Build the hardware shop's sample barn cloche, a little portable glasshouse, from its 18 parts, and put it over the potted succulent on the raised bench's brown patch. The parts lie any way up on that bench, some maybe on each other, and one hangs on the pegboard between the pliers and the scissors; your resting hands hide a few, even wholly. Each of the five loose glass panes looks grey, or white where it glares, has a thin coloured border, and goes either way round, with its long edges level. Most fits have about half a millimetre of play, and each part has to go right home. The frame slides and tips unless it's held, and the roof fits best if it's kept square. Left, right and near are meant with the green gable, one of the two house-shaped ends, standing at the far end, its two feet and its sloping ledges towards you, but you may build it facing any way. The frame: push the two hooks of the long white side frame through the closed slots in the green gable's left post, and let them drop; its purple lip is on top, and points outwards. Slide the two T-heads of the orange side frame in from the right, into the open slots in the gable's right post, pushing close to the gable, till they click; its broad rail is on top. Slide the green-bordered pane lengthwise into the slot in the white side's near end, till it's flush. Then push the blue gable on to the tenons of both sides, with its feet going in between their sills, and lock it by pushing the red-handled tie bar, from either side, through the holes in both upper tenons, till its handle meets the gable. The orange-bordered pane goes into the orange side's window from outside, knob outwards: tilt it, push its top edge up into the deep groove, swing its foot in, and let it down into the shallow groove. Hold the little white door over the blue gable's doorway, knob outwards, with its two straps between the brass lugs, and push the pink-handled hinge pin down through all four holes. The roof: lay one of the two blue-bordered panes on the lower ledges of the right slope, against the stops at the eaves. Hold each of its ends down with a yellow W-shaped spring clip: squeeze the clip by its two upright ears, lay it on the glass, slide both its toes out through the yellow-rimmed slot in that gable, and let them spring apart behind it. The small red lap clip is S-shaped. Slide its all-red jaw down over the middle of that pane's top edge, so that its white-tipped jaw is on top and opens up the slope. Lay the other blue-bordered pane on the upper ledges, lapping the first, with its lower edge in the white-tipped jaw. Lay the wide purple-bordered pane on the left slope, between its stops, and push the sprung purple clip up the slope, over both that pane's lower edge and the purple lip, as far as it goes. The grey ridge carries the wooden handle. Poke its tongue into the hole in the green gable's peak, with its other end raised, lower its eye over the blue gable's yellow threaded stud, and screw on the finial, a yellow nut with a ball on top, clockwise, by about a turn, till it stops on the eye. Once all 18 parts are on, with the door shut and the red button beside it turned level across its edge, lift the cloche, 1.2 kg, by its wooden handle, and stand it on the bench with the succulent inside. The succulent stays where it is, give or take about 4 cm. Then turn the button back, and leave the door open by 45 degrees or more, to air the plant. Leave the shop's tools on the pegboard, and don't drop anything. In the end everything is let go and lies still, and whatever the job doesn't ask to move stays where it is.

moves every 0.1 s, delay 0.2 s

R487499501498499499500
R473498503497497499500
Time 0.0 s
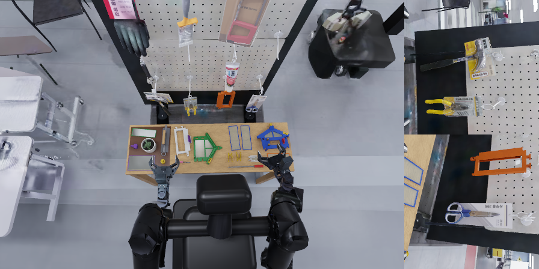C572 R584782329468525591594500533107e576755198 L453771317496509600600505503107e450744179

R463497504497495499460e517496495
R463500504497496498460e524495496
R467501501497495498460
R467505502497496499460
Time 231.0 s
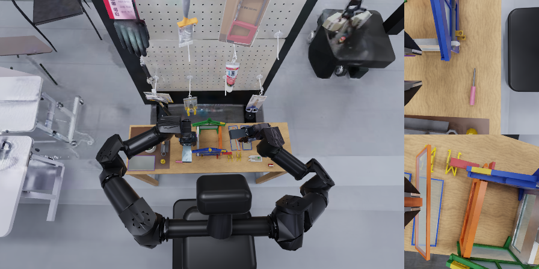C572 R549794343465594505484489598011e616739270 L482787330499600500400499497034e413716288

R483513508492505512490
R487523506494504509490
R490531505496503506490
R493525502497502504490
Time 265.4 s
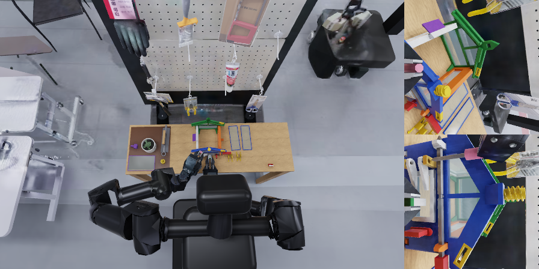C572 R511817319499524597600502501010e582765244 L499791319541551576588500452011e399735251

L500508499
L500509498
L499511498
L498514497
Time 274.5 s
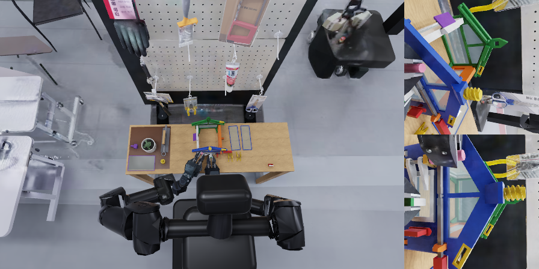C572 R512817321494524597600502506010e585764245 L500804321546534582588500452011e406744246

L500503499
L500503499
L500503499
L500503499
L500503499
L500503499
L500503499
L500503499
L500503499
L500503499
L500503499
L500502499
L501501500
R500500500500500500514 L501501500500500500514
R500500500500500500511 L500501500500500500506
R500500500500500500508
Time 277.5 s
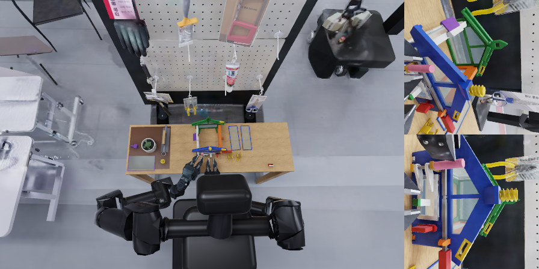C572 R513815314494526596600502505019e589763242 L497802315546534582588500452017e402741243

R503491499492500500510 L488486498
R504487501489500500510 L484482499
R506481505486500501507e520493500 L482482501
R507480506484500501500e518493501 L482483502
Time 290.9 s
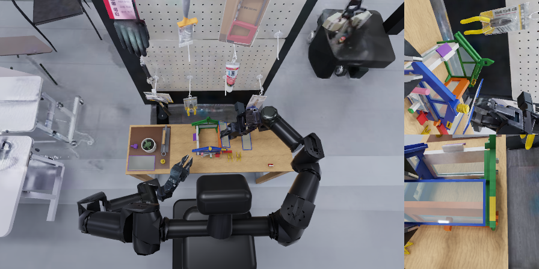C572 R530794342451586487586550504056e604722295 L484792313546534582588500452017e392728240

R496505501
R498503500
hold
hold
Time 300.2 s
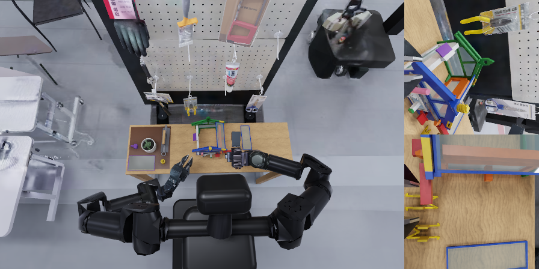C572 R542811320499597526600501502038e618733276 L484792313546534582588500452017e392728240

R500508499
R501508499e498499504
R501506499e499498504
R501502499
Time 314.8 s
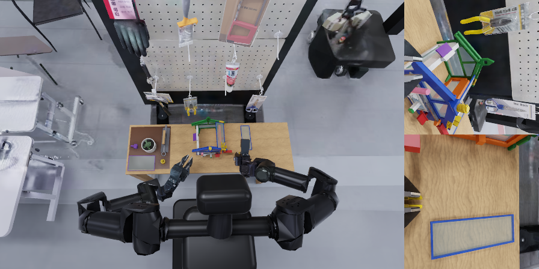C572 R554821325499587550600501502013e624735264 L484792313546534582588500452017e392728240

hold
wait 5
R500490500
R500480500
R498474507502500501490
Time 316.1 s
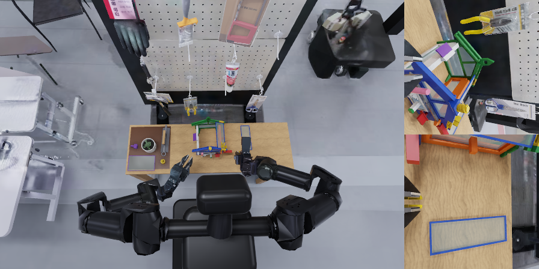C572 R553812326495588547600504503013e626731265 L484792313546534582588500452017e392728240

R481463541502500514490
R483468543502500513490
R486477538502500511490
R486481534502500510490e491505509
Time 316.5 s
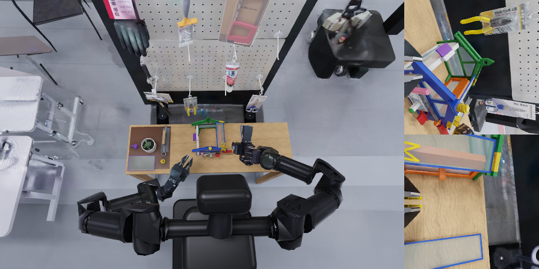C572 R544800339478585547597523504013e626728270 L484792313546534582588500452017e392728240

R492486524502500507490e493505505
R491491524501501508490
R487493529500500510490
R487491531502500509490
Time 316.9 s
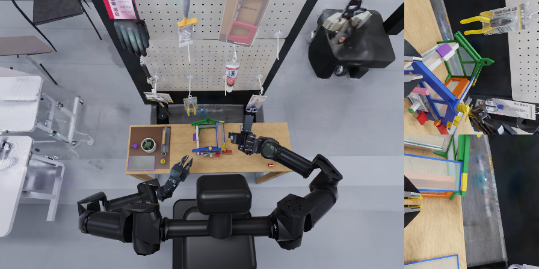C572 R539796349467582547594535504013e622729274 L484792313546534582588500452017e392728240

R492494527502501507490
R492498521501500506490
R494498519501500505490
R498498512501501503490
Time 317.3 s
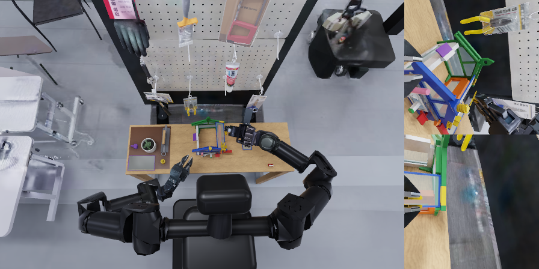C572 R533794358457577547589546505013e618731277 L484792313546534582588500452017e392728240

R498499509501501502490
R495501509501500503490
R497500507
R499502505
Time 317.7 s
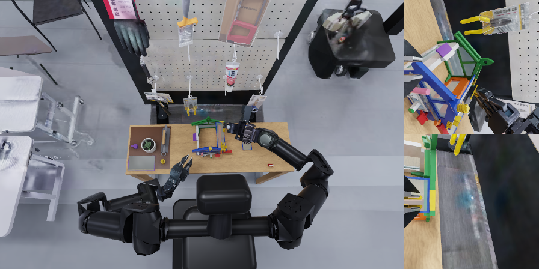C572 R531795362453575546586551505013e616732279 L484792313546534582588500452017e392728240

R497503503
R496504502
R497505502
R498505502
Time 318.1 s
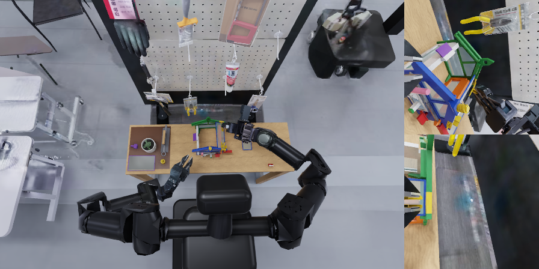C572 R529797363453575547586551505013e614733280 L484792313546534582588500452017e392728240

R499502502
R501500502
R501499502
R501499501
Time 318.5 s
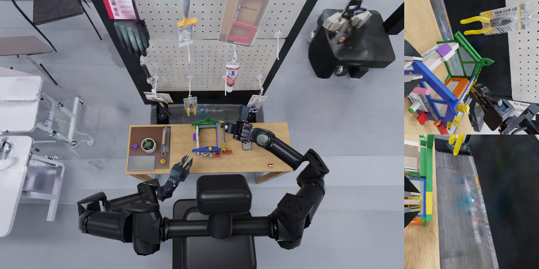C572 R529798363453575547586551505013e613733280 L484792313546534582588500452017e392728240

R501499501
hold
R501499502
R501499502
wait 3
R500500502
R500502503501501500490
R499501505
R499501505
R499500506
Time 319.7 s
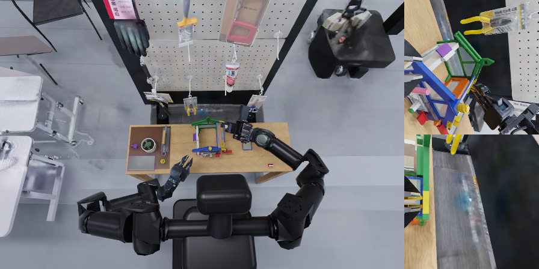C572 R529798364454574548586550505013e613734281 L484792313546534582588500452017e392728240

R499500506
R499500506
R499500506
R500500504
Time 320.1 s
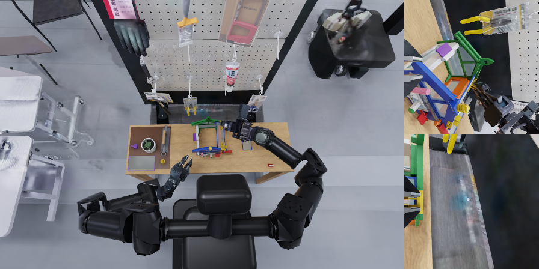C572 R528798366454574548586550505013e611734282 L484792313546534582588500452017e392728240

hold
hold
hold
hold
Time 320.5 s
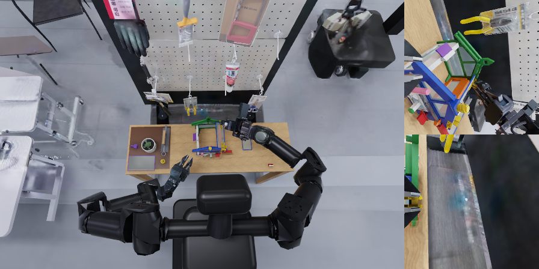C572 R529798367454574548586550505013e611733283 L484792313546534582588500452017e392728240

R499500500500499500522
R499500500500499500522
R500500500500500500517
R500500500501500500505
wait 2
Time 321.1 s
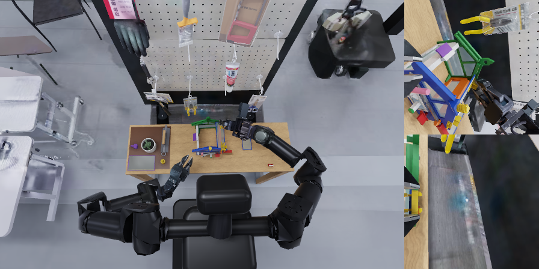C572 R528798368453574548586551506034e611733282 L484792313546534582588500452017e392728240

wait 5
R505492494
R511483489
R514482488499500500500
R514484487498500499500
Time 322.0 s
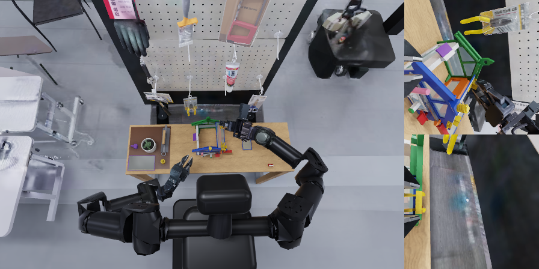C572 R531796365453574548586550506034e614732281 L484792313546534582588500452017e392728240

R519488483495500497505
R525489480493499495505
R519492488496499496500
R518492489496500497500
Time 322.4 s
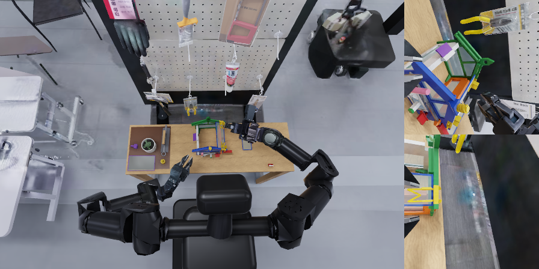C572 R539791357457580542589546503038e621728277 L484792313546534582588500452017e392728240

R523494481493499496500
R529493480494499494500
R518494488496500496500
R517497487495499497500
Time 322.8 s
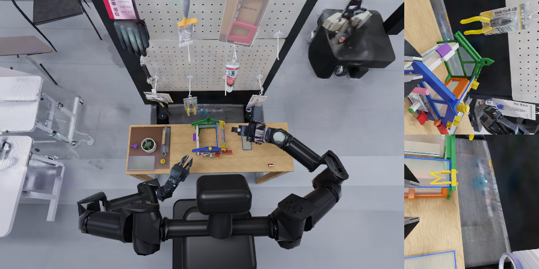C572 R549790350463586535592540501039e626723275 L484792313546534582588500452017e392728240

R524499482494499495500
R530500480493499494500e510493489
R517500486495499497500e505498493
R518502488496500497500
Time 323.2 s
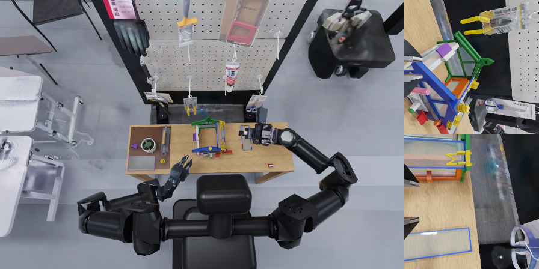C572 R558789343468591526594533499039e630719271 L484792313546534582588500452017e392728240

R524504481493499495500
R529505478492499494500
R519503487496500496500
R519505487496500496500
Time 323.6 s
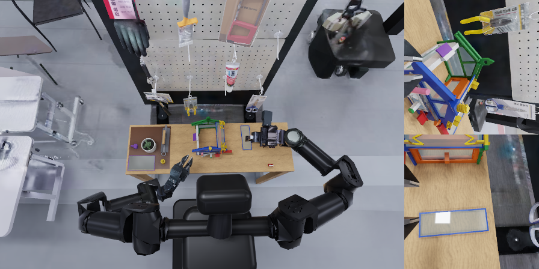C572 R568791336474595518596527498039e633716268 L484792313546534582588500452017e392728240

R523508480493499495500
R528510478492499494500
R518506486495500496500
R518507487495500497500
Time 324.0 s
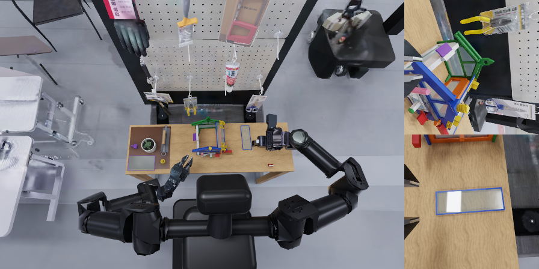C572 R577794329481598510598519497039e635714266 L484792313546534582588500452017e392728240

R522511482493499496500
R527514479493500494500
R517510486495500496500
R517511486495500497500
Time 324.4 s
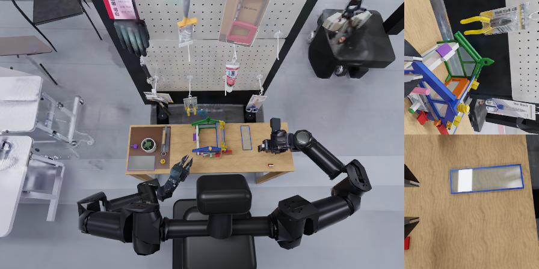C572 R586798323488599502599512497039e636713265 L484792313546534582588500452017e392728240

R521515483494499496500
R525518480493499495500
R515511488496500497500
R512509491497500497500
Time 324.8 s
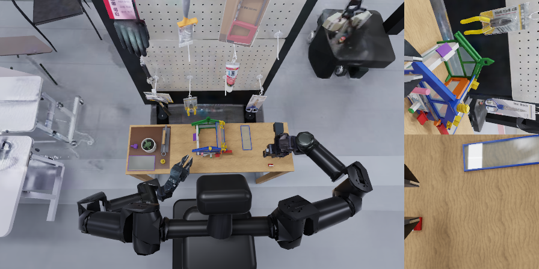C572 R595804316494600494600506497039e637713263 L484792313546534582588500452017e392728240

R513510490496500497500
R511509491497500498500
R507509494498500499500
R505510495498500499500
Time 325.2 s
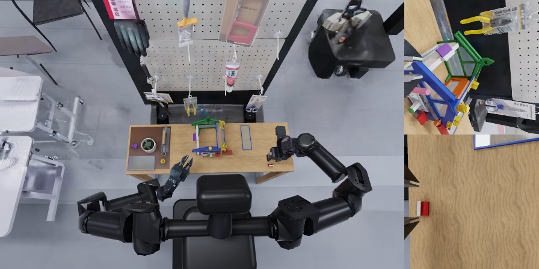C572 R599807313498599490600502497039e637713263 L484792313546534582588500452017e392728240

R503509496
R501507497
R500507498
R500508499e497508499
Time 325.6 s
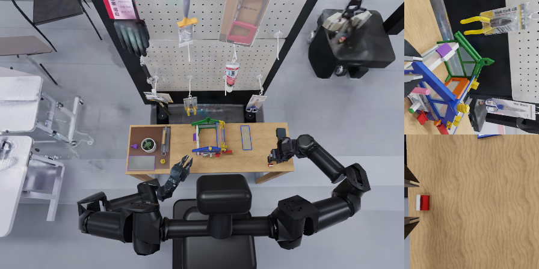C572 R601810311499599489600501497039e636715263 L484792313546534582588500452017e392728240

R500508499e497509499
R500507500
R499505500
R499503500
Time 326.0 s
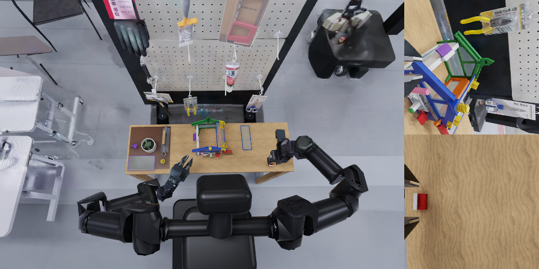C572 R601814311499599488600501497039e636717263 L484792313546534582588500452017e392728240

R500501501
hold
hold
hold
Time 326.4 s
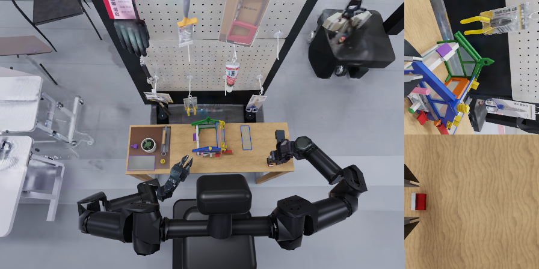C572 R601815311499599488600501497039e635718263 L484792313546534582588500452017e392728240

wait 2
R499505500
R499510499500501499500
R500510498
R500509497
R500508497
R500507497
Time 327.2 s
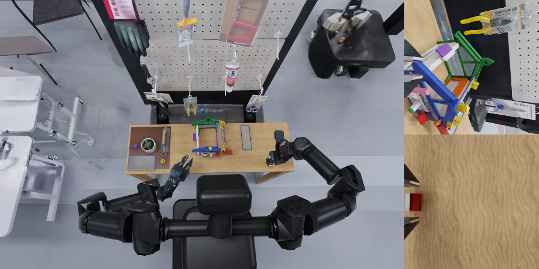C572 R601818311499599489600500496039e634719263 L484792313546534582588500452017e392728240

R500507497
R500508498
R500508497
R500505498
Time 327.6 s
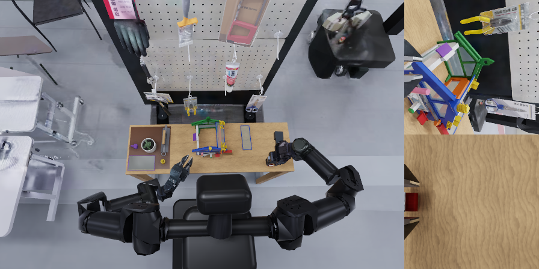C572 R601821310499599489600500496039e634720263 L484792313546534582588500452017e392728240

R500502498
R500501499499501500461
R500501499499501500461
R500501499500500500475
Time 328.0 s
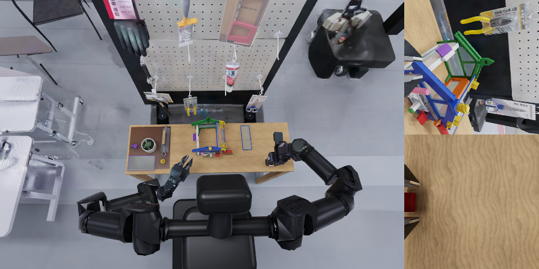C572 R601822310499599488600500496026e634721263 L484792313546534582588500452017e392728240

R500501499500500500475
R500501499500500500475
R500500498
hold
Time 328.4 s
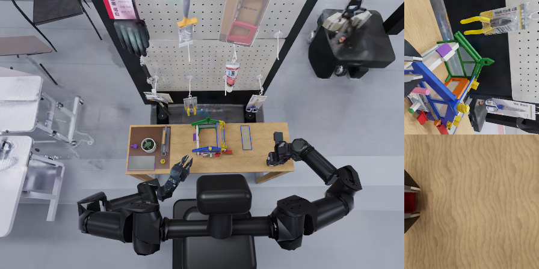C572 R601822310499599489600500496026e634720263 L484792313546534582588500452017e392728240

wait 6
R499490500
R499480500
R497479504501498501490
R495482507502496501490
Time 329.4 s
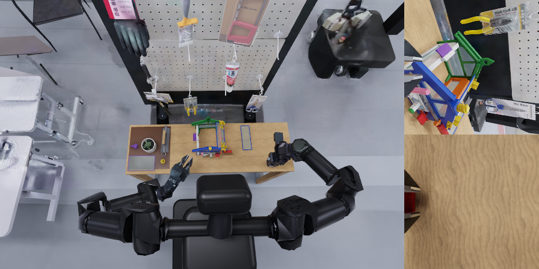C572 R601818309499599487600500495026e634719263 L484792313546534582588500452017e392728240

R490485508503494502490
R487486510503493503490
R480482514505489504490
R473479518506485505490
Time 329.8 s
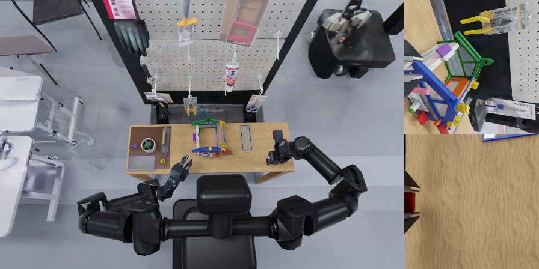C572 R597812311497599489600503503026e635717263 L484792313546534582588500452017e392728240

R469477519507483505490
R469477520507483505490
R469479519507483505490
R470481519507483505490
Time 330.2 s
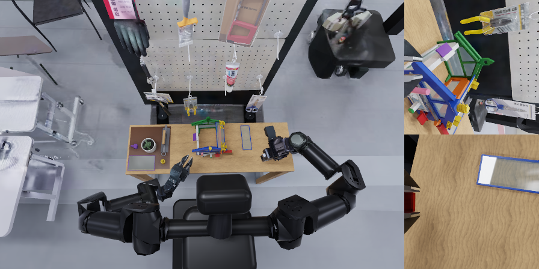C572 R586804316492600496596509527026e633717267 L484792313546534582588500452017e392728240

R481488513504490504490
R481489514504490504490
R475487516505485504490
R480489513505490503490
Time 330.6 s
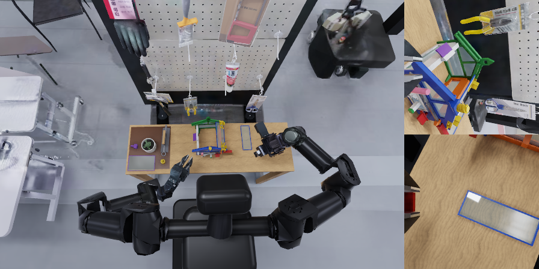C572 R576799321486599499588513546026e630718272 L484792313546534582588500452017e392728240

R481490513505491503490
R475489515505486505490
R467486518506483506490e491493518
R469487519507483505490e492489518
